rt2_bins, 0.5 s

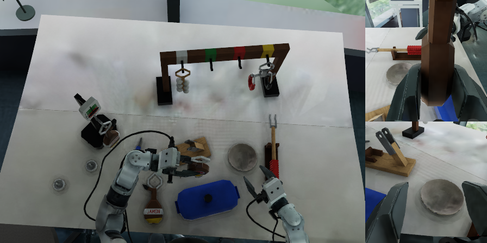R 311 -187 124, 79 55 -27, 59 -81 8, 58. L 301 -7 201, -1 -98 -19, -100 2 -1, 26. Camera 73 27 1132, 37 1 -93, 6 -100 1

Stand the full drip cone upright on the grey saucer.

0 125 165 144 121 140 200 74 128 128 128 129 126 127 213
